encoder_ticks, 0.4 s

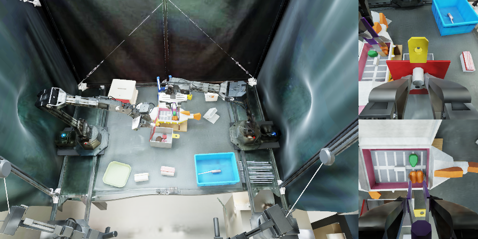R joints -15 19 -17 1 91 82, 101 -35 179, -1 -7 -100, -10 -99 7, 26. L joints 5 -21 43 -21 23 27, 3 94 183, -9 -72 -69, -99 13 0, 18. Camera -690 -14 1340, 53 -3 -85, -4 -100 1
1882,2267,1852,2055,3078,2981,26,2100,1812,2536,1815,2314,2358,18

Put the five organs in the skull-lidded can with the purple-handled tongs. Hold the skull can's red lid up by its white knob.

1917,2166,1904,2064,3023,3025,14,2100,1812,2536,1815,2314,2358,14
